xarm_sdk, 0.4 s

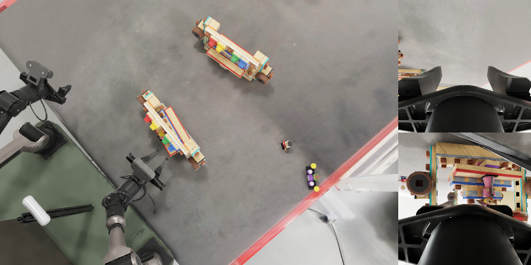R 278 -60 146, 90 11 -41, -12 99 1, 34. L 193 355 214, 59 17 -79, -27 96 0, 84. Camera 304 -226 1498, 10 10 -99, 74 -68 0
right.set_servo_cartesian([278.5, -59.7, 145.9, 179.0, 65.6, -174.0])
right.set_gripper_position(332)
left.set_servo_cartesian([193.3, 354.7, 213.9, 179.7, 37.5, -164.7])
left.set_gripper_position(832)

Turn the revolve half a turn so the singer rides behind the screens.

right.set_servo_cartesian([286.3, -116.2, 129.4, 179.2, 63.4, -169.0])
right.set_gripper_position(338)
left.set_servo_cartesian([193.2, 354.6, 213.9, 179.7, 37.5, -164.7])
left.set_gripper_position(828)
